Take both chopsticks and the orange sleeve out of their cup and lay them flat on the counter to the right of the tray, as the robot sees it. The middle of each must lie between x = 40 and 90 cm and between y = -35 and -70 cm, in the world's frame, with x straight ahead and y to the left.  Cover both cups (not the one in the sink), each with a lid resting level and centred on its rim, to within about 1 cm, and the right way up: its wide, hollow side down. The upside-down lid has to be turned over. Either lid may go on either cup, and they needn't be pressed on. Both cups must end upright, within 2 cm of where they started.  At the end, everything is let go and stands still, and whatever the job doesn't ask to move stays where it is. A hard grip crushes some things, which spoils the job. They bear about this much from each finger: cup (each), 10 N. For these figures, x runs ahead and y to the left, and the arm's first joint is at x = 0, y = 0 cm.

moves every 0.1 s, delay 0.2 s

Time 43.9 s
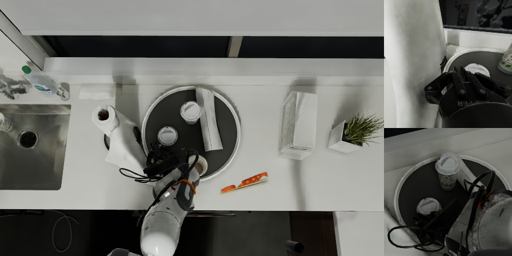C574 R454833331457535583589500546019e465714212

R508499484494499497500
R507497483487499493500
R507496481476498487500
R505492480466499483500
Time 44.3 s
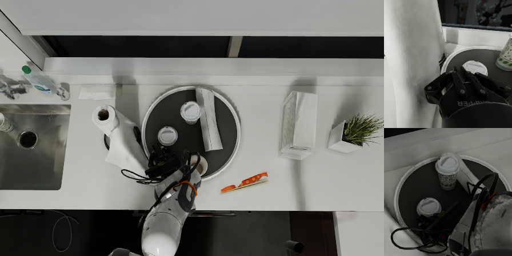C574 R457836328458539582589500545019e464713212

R502488484463499482500
R500482492472501484500
R502484495476502486500
R505491494480502488500
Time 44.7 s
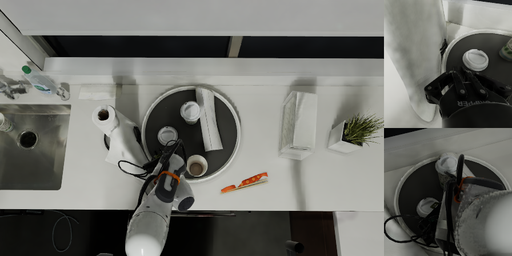C574 R457836323465570562587501548019e456709211

R508498491478499488500
R508499490481499490500
R506498491479496488500
R503495492483496491500
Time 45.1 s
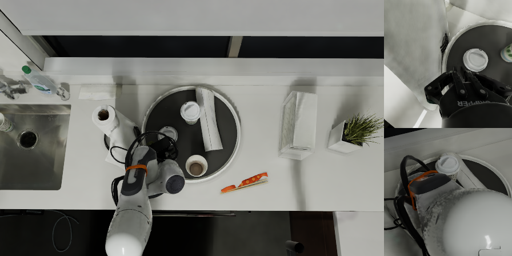C574 R458835323474585546587500550019e448706212

R504490499484486489513
R506485505484476489513
R514482520484469487536
R522482535484466485527
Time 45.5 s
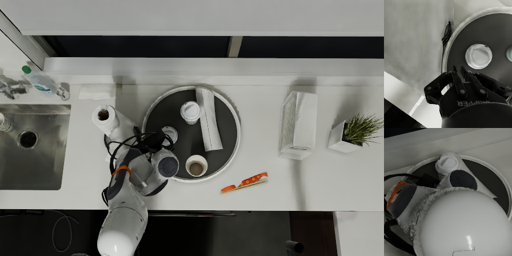C574 R458835321479594527578499562030e444706214

R526489546486468484540
R528497552488470484540
R526506548490473486539
R524510543492475487530
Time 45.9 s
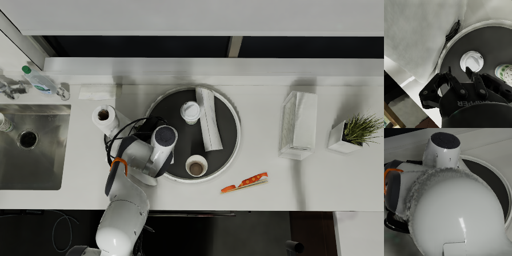C574 R462828329487599509554499584058e443711220

R521511531494480489520
R517510522495484491511
R513506513497490494500
R511502507498494496500
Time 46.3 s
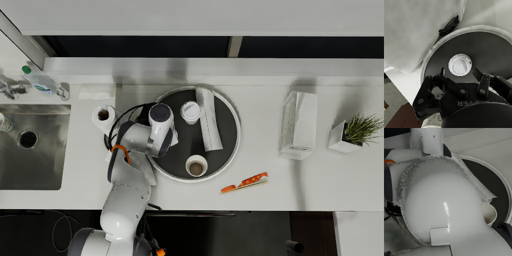C574 R466831339496600502535500594088e444719228

R510499504498496497500
R510497502498497497500
R509497501498498497500
R508498501498498497500
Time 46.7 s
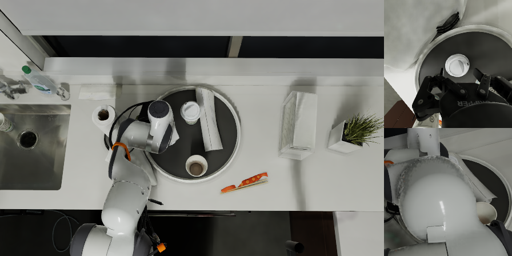C574 R467832340498600501531499595088e444722231

R506499501
R504500501
R502501501
hold
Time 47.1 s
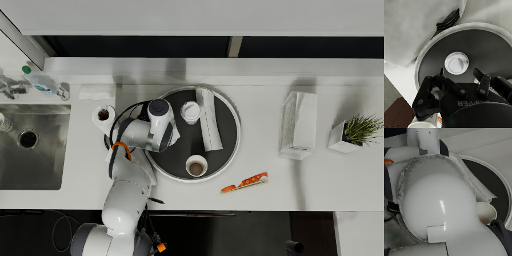C574 R469831340500600500530500596088e444723231

hold
hold
hold
hold
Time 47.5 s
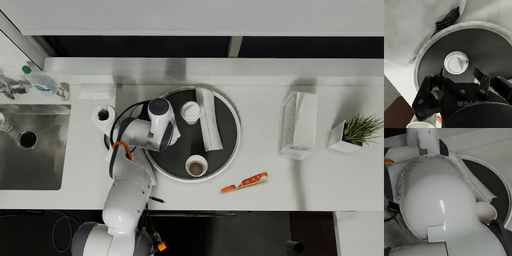C574 R469832341501600499529500596088e444723232

R499504500
R498509502
R498515502
R498518502
R499518504
R500514505
R501512506
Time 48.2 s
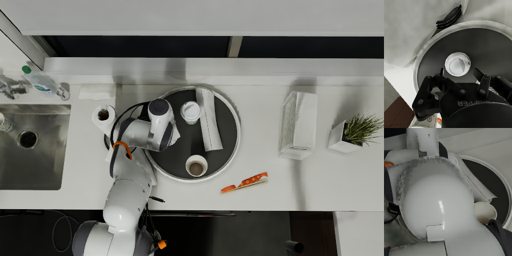C574 R468836340500600498529502596088e444725233

R501510506
R501510505
R501509505
R500508505
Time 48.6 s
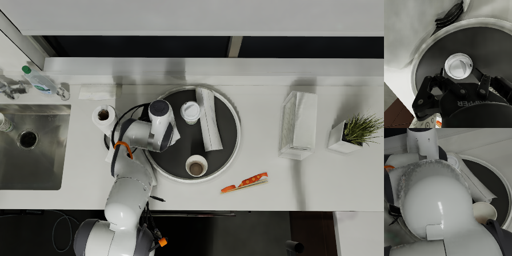C574 R468839340500600497529502596088e444726234

R500508505
R500506505
R500504505
R501502505
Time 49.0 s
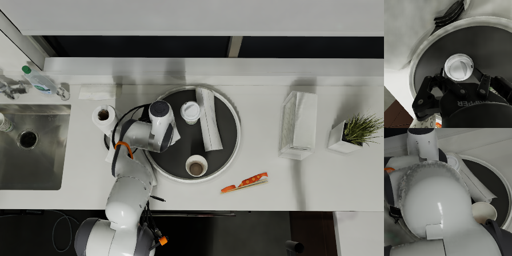C574 R468841340500600497529502596088e444727234

R501501505
R500501504
R500501502
hold
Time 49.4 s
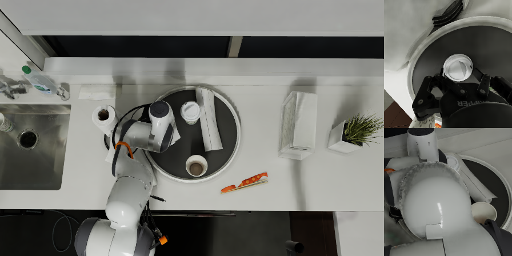C574 R469841341501600499529501596088e444727234

hold
hold
hold
hold
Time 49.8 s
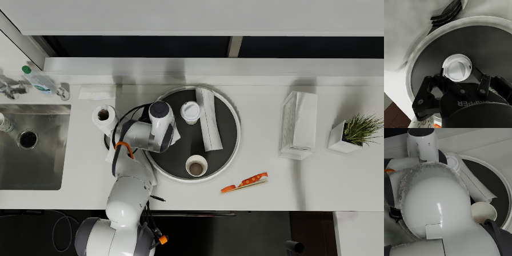C574 R469841342501600500529500596088e444728235

R499500499500501501460
R499500499500501501460
R499500499500501501460
R499500499500501501460
R499500499500501501460
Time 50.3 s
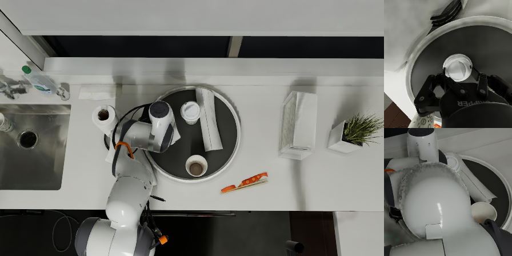C574 R469841342501600500529500596077e444728235

R499500499500500501460
R499500499
R499500498
R499500498
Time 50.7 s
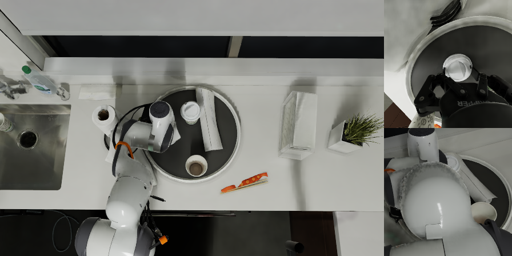C574 R469841342500600500530500595077e444727234

hold
R499494498
R499487498
R501468496
R503451494
R510429486
R516414478
R528411464
R536416452
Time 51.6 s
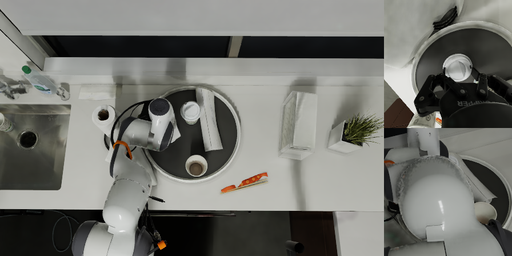C574 R470827341500600501531499595077e444721230

R545433438
R551448429
R552467424
R550481424
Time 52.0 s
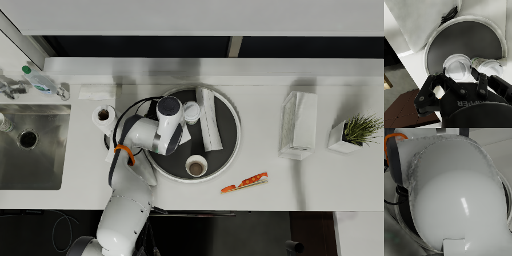C574 R484804329501600501532499595077e445710218

R541493433
R533501443
R521506461
R512508474501497499490
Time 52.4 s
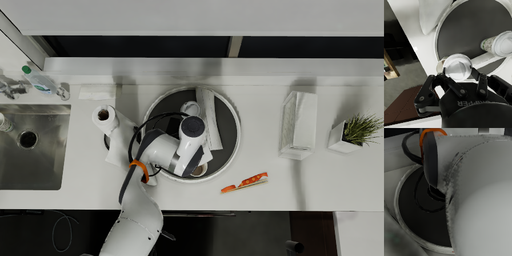C574 R500800310500600499532501595077e447703208

R504505486501497499490
R500501493501497499490
R499497496501497499490
R500495497501497499490
